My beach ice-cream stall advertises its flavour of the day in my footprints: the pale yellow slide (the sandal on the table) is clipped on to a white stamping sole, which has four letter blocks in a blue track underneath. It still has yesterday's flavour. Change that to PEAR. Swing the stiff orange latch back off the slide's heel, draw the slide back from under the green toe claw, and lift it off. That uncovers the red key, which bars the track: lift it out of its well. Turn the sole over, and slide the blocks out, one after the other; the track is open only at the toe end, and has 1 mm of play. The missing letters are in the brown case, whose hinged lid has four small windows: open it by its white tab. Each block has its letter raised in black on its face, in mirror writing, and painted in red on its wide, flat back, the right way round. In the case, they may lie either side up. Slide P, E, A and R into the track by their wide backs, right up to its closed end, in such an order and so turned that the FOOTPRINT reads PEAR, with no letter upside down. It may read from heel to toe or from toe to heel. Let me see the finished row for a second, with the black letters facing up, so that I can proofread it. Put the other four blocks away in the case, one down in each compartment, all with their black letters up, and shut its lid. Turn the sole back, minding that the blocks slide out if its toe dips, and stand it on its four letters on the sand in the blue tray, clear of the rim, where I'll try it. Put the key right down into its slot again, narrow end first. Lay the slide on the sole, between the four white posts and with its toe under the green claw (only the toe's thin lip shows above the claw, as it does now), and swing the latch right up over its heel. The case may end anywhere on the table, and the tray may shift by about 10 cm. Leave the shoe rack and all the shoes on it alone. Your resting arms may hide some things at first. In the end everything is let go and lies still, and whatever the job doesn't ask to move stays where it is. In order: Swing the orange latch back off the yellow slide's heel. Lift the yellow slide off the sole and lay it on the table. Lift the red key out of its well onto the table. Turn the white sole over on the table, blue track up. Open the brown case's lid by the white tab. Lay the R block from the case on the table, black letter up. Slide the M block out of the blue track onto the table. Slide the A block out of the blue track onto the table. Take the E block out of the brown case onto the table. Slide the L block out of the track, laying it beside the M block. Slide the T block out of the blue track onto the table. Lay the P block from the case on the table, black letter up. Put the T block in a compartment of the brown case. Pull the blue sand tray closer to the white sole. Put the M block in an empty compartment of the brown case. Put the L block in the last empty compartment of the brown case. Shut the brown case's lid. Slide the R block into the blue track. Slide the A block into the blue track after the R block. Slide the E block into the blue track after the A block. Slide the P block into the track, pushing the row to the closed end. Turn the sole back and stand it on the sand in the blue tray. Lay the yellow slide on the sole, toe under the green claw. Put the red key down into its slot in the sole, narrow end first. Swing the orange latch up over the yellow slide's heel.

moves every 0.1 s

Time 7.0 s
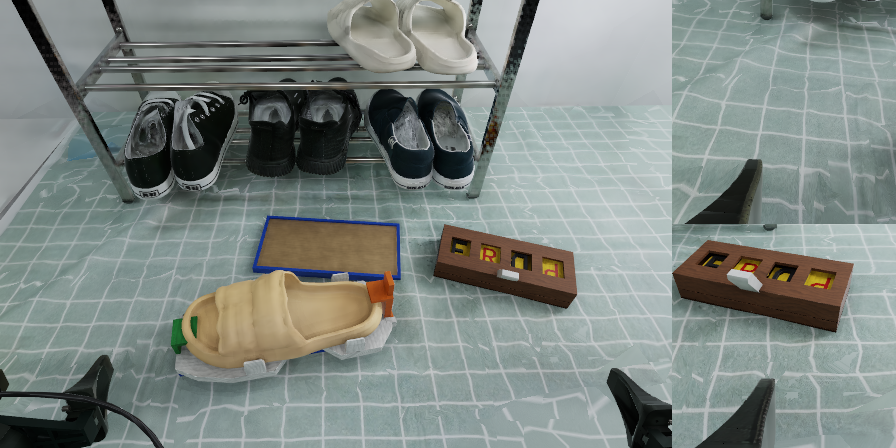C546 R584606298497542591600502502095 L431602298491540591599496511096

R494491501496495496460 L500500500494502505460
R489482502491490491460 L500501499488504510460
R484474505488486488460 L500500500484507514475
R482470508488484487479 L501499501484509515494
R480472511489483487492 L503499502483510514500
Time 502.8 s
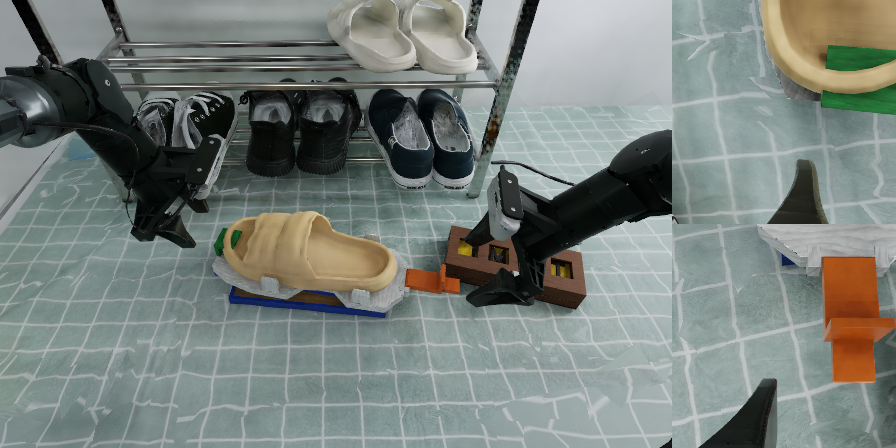C546 R545614338443581511520501598094 L451611355524597509485513402055

hold
hold
R500500499500500500460 L511509502497503500500
R500500500500500500460 L522517503494507500500
R500500500500500500460 L519517502494506500500
R500500500500500500476 L512519500495504500500
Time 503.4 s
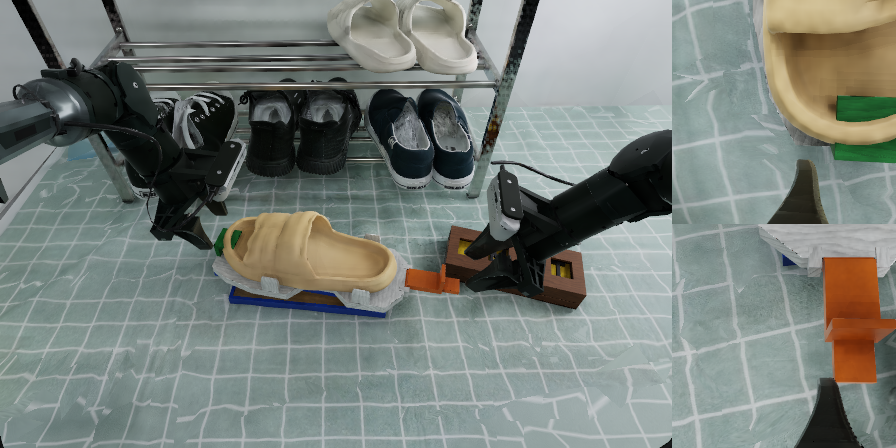C546 R545614338442581511520501598043 L457614356525597505479510403055

R500500500500500500489 L506517500496502500500
R496508499 L502516501
R492514498 L501514500
R491519498 L500512500
R494521499 L500511500
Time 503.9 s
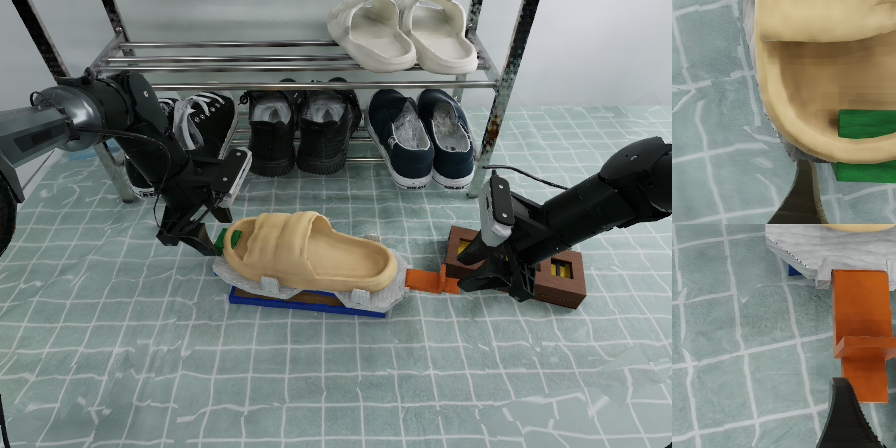C546 R542616337441580511518500598037 L458617355525597502478508403055

R497518500 L500511500
R498516500 L500511499
R498516500 L500510499
R498516500 L500509499
R499515500 L500508499
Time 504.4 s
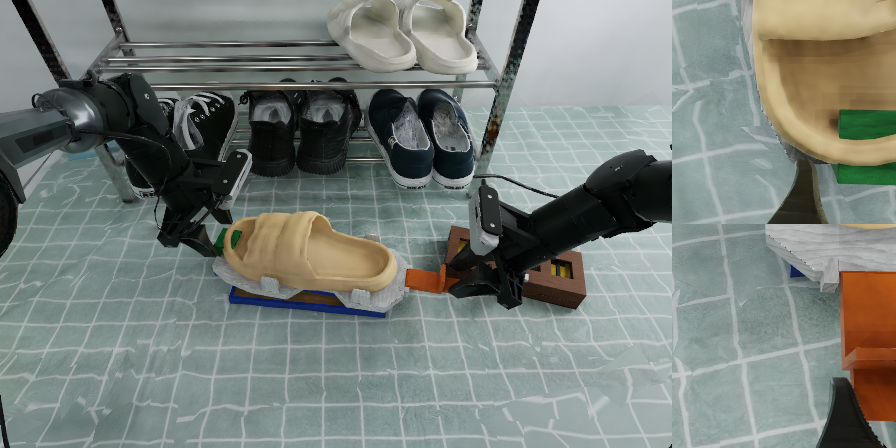C546 R540619337441580512519499598037 L458618355525597502478507403055

R499515500 L500508499
R498515500 L500507499
R499515500 L500504500
R500512500498502498500 L501502500
R502510500
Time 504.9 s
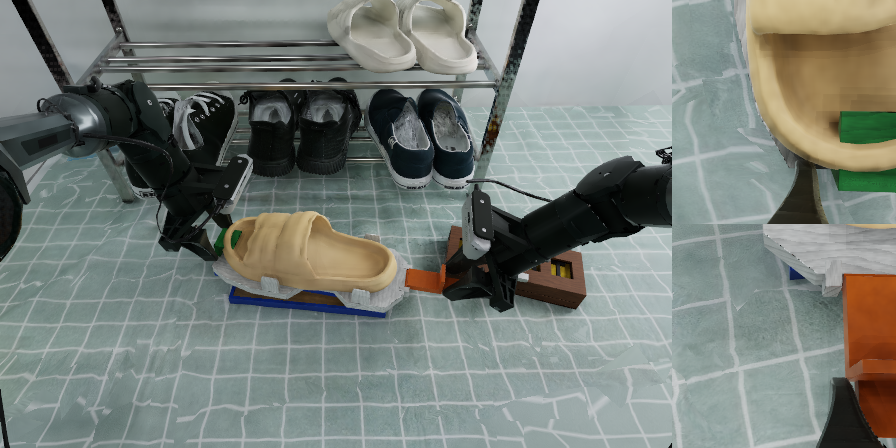C546 R539621338442580512519499598037 L458620355525597501478507403055

R502509499
R503509499
R503509499
R503508499
R502505499
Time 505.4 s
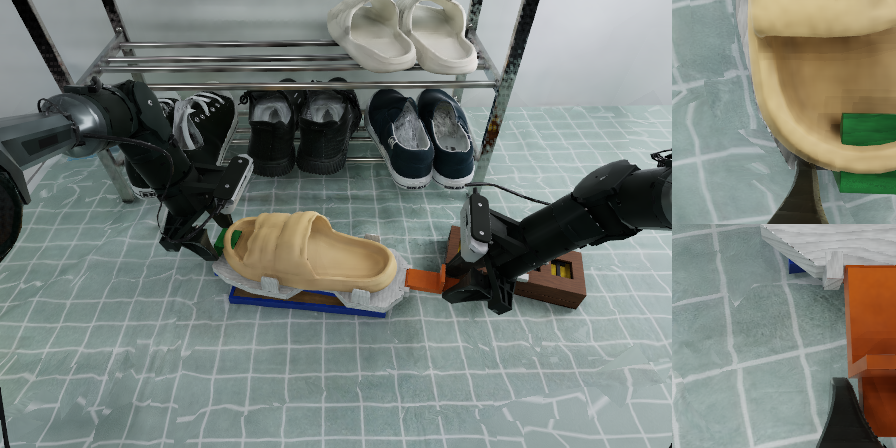C546 R539623338443581512520500598037 L458620355525597501478507403055

R501503499
hold
hold
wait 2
R500500500500499500463 L500500500500500500460
R500500500500500500463 L500500500500500500460
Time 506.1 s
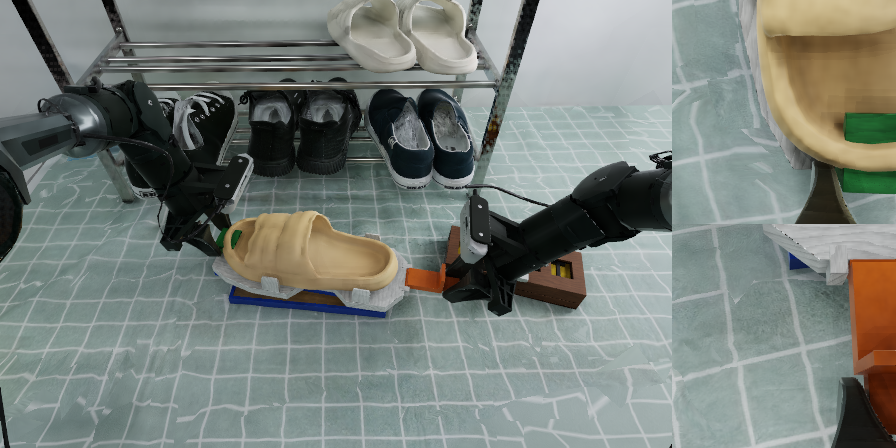C546 R539624337443581511521501598029 L458620356525597502478507403039

R500500500500499500471 L500500499499500500460
R500500500500499500471 L500500500500500500465
R500500500500499500471 L500500500500500500464
L500500500500500500464
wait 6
R499495501499500493490
R499489501498500486490
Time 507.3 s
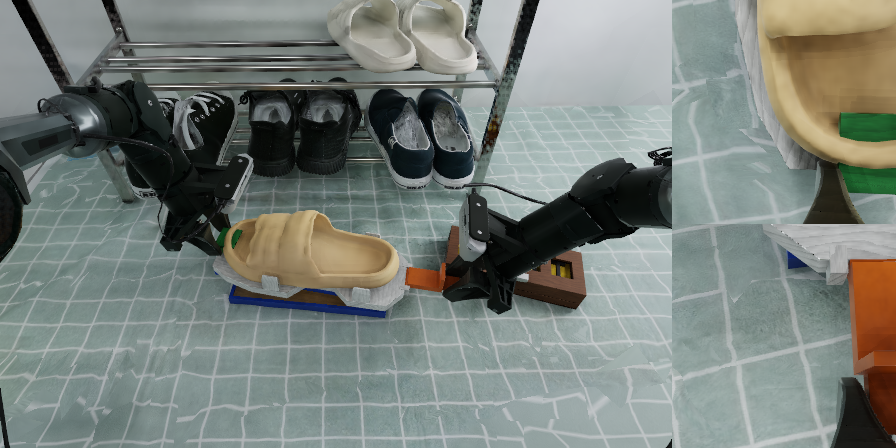C546 R539623338446583510520501598029 L458620355525597501479507403037

R498486501498500481490
R497485500498501480490
R497488500499501486490
R496489500499501487490
R495489500499501487490
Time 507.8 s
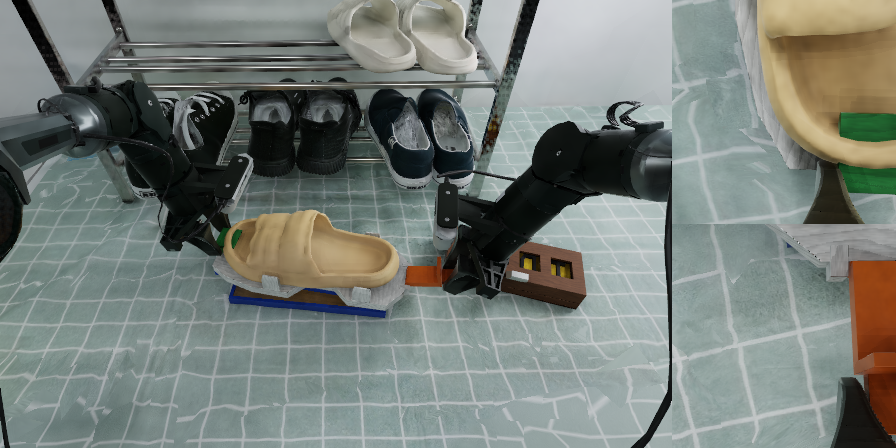C546 R539620338467594505520501598029 L458620355525597502479507403037

R495488500499501487490
R495489500499501487490
R494489500499500488490
R495490500500500491490
R495492500500500496490
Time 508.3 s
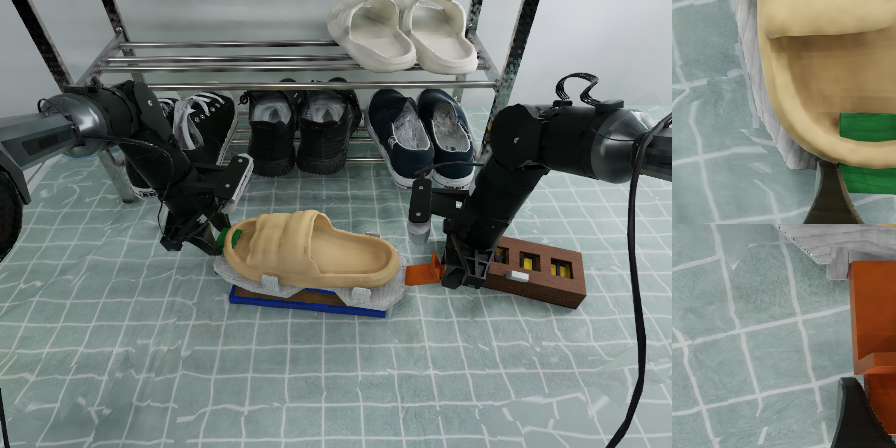C546 R538617338485599502520501598029 L458620356525597502479507403037

R496494501
R496495501
R496495500
R496495500
R496495500
R496495500
R497496500
R497496500
R497496500
R497496500
R497497500
R497497500
R498497500
R498497501
R498498501
R498498501
R499499501
R499499501
hold
R499499501501500500514
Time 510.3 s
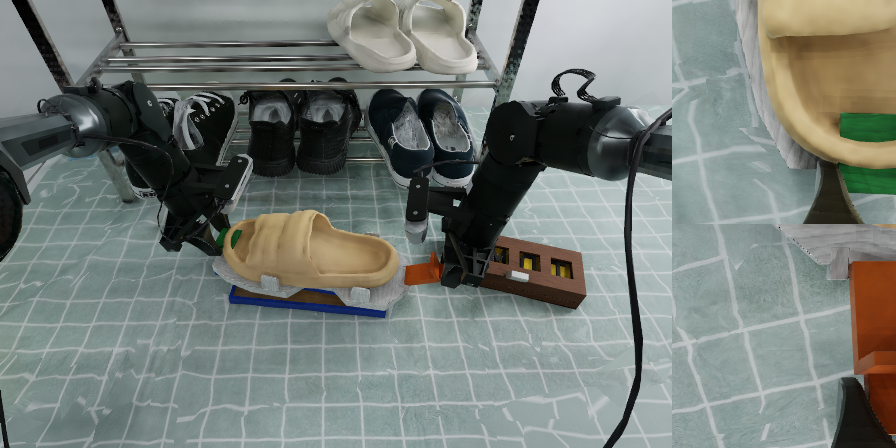C546 R538616338486599502520501598030 L458620356525597502479507403037

hold
hold
R506505501499503498489
R510508501498503497489
R509508501498503498494
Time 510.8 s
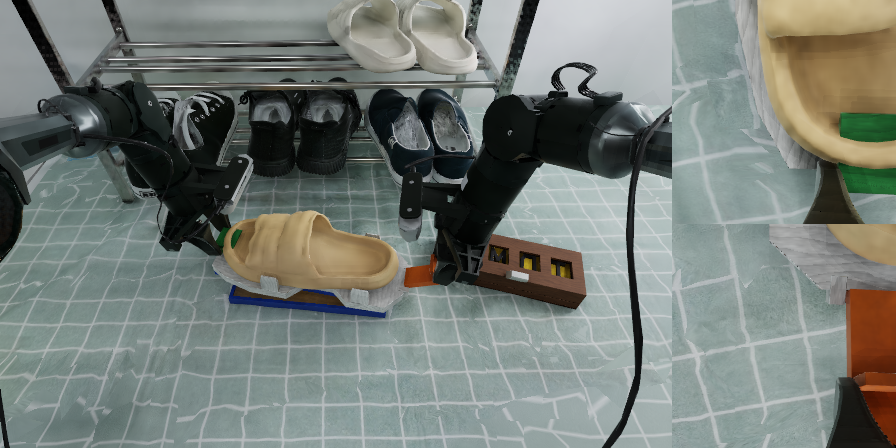C546 R535614338483599503517500599032 L458620356525597502477508403037

R508507501498503498500
R506507500498502498500
R505506499
R513510498501500506500
R520512497503500515500
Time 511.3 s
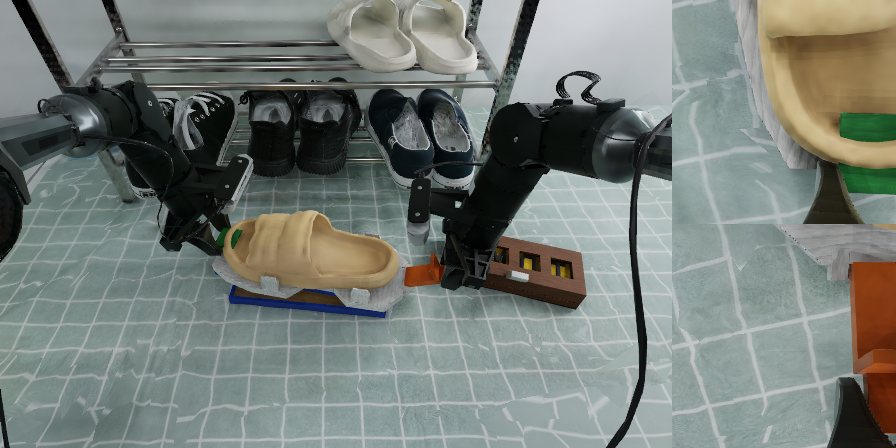C546 R539618337482598502520502598031 L458620356525597502478507403037

R521511497505499521500
R517505498507499523500
R504499493506499516500
R494495486505499509500
R485489491504499504500
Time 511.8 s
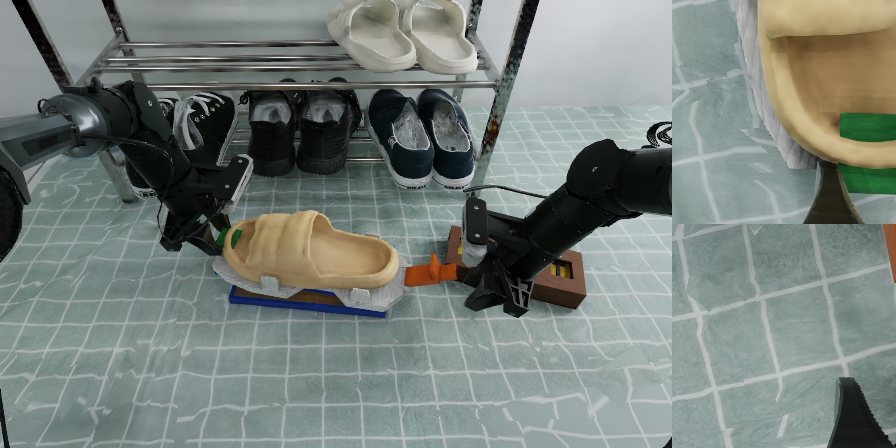C546 R546622332463593505521503598031 L458620356525597502478507403037

R480486497503498503500
R479480502503499503500
R479473504503500502500
R478470505503500502500
R477471503
